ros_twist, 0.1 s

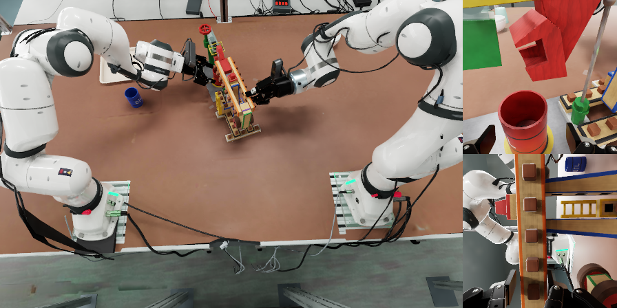R 320 -77 211, -29 96 -1, -3 -2 -100, 41. L 563 55 63, 3 -86 -51, -100 -3 -1, 86. Camera -257 11 1030, 39 -1 -92, -5 -100 -1

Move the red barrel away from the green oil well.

right_twist: {linear: {x: 0.000, y: 0.000, z: 0.000}, angular: {x: 0.00, y: 0.00, z: 0.00}}
right_gripper: {position: 0.040}
left_twist: {linear: {x: 0.004, y: -0.019, z: -0.010}, angular: {x: 0.00, y: 0.00, z: 0.00}}
left_gripper: {position: 0.086}
